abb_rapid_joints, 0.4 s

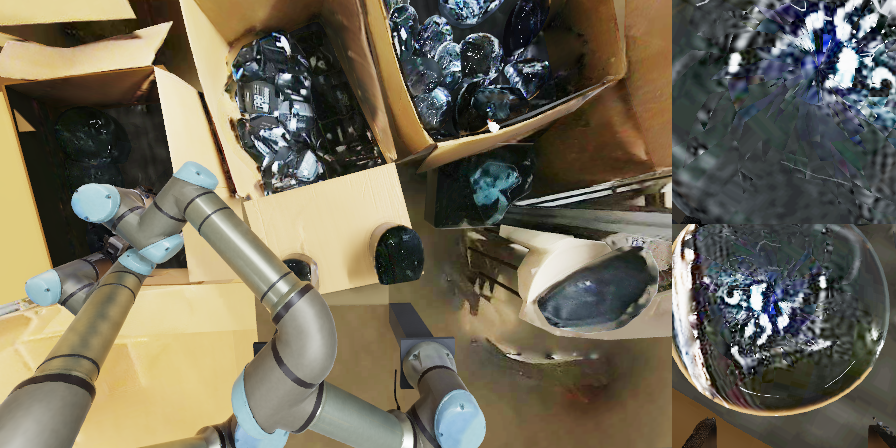R joints 136 -18 34 -108 -80 103, 478 550 266, -11 15 -98, 83 56 -1, 82. L joints 134 -43 108 -155 -103 263, 361 676 187, 15 -16 -98, -63 -78 3, 88. Camera 530 49 1089, -13 -1 -99, -3 -100 1
T_ROB_R: MoveAbsJ [136.4,-17.5,33.5,-108.0,-79.5,103.3], vmax, fine, tool0;
T_ROB_R: g_MoveTo 81.7;
T_ROB_L: MoveAbsJ [134.0,-43.2,107.6,-155.0,-102.5,263.4], vmax, fine, tool0;
T_ROB_L: g_MoveTo 87.6;

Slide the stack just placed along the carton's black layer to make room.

T_ROB_R: MoveAbsJ [135.8,-19.3,33.1,-106.1,-79.1,102.7], vmax, fine, tool0;
T_ROB_R: g_MoveTo 67.8;
T_ROB_L: MoveAbsJ [133.2,-43.8,109.1,-156.5,-101.4,258.6], vmax, fine, tool0;
